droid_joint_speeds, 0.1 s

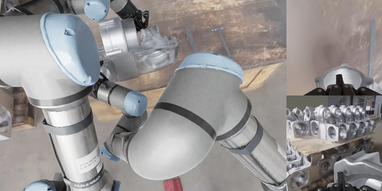R joints -22 -141 -102 52 92 -1, 417 376 144, 34 92 -19, 94 -35 0, 0. L joints -82 -126 -83 -67 57 -1, 698 126 99, -1 -55 -84, 20 -82 54, 0. Camera 84 4 792, 40 12 -91, 14 -99 -7

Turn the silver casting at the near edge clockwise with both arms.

[0.00, 0.00, 0.00, 0.00, 0.00, 0.00, 1.00, 0.00, 0.00, 0.00, 0.00, 0.00, 0.00, 1.00]
